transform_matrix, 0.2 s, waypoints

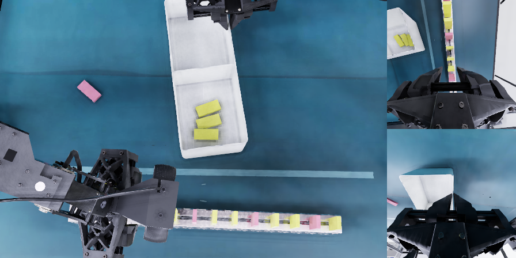R 246 -49 65, 0 -1 -100, 12 -99 1, 2. L -104 102 108, -4 -32 -95, -100 10 1, 42. Camera -167 6 798, 27 1 -96, 1 -100 -1
right matrix: 0.993 0.119 0.001 0.246 0.119 -0.993 -0.010 -0.049 0.000 0.010 -1.000 0.065; gripper: 0.002
left matrix: -0.088 -0.995 -0.037 -0.104 -0.944 0.095 -0.317 0.102 0.319 0.008 -0.948 0.108; gripper: 0.042

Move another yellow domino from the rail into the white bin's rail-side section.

right matrix: 0.993 0.115 -0.003 0.245 0.115 -0.993 -0.019 -0.049 -0.006 0.019 -1.000 0.063; gripper: 0.000
left matrix: -0.098 -0.995 -0.028 -0.107 -0.951 0.102 -0.291 0.103 0.292 -0.002 -0.956 0.094; gripper: 0.043
